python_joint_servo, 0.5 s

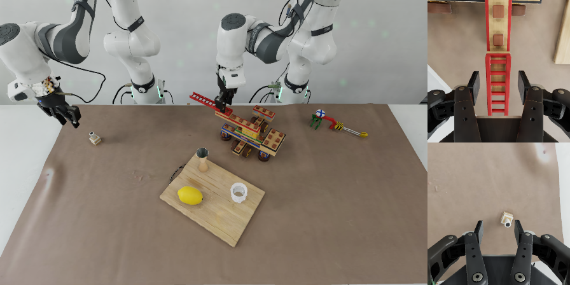R joints -2 -14 -15 -126 -4 112 2, 460 -552 220, -1 0 -100, -27 -96 0, 49. L joints -51 -4 -1 -119 -1 116 -105, 357 9 196, -2 -2 -100, 84 -54 0, 49. Camera 1043 -50 897, -59 1 -81, 1 100 1
right.servo_j([-0.027, -0.244, -0.268, -2.193, -0.070, 1.962, 0.031])
right.gripper.move(0.049)
left.servo_j([-0.885, -0.069, -0.016, -2.072, -0.014, 2.018, -1.841])
left.gripper.move(0.049)

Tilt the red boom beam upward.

right.servo_j([-0.027, -0.244, -0.268, -2.195, -0.070, 1.968, 0.031])
left.servo_j([-0.885, -0.048, -0.023, -2.124, 0.000, 2.091, -1.855])
left.gripper.move(0.050)
